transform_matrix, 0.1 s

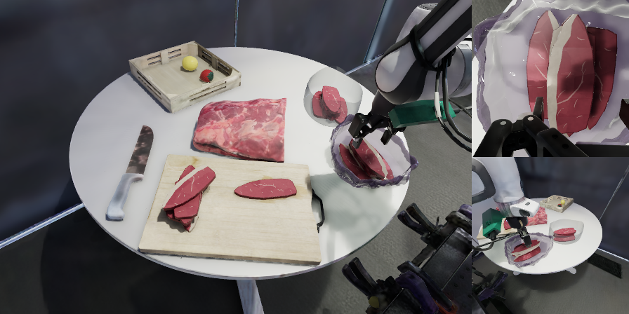R 458 -150 72, 2 0 -100, 43 90 1, 80. Camera 227 501 606, 54 -46 -71, -62 -78 3
matrix: -0.903 0.429 0.023 0.458 0.429 0.903 -0.001 -0.150 -0.021 0.009 -1.000 0.072; gripper: 0.080

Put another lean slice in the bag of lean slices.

matrix: -0.921 0.390 -0.001 0.457 0.390 0.921 0.004 -0.124 0.003 0.003 -1.000 0.116
